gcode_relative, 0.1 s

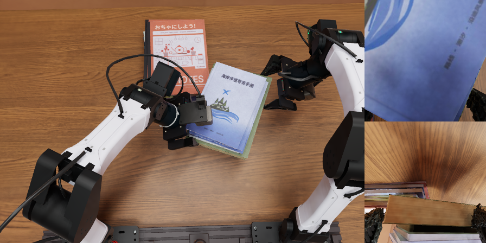R 374 -205 138, 3 54 -84, -100 2 -2, 90. L 282 -1 112, -3 -58 -82, -100 -2 6, 90. Camera 32 35 897, 32 -1 -95, -3 -100 0

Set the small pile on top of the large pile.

T1 G91 G1 X5.8 Y8.6 Z0.4 A-0.3 B0.1 C0.2 S89.6
T2 G91 G1 X6.9 Y8.7 Z-0.2 A-0.2 B0.0 C0.1 S89.5
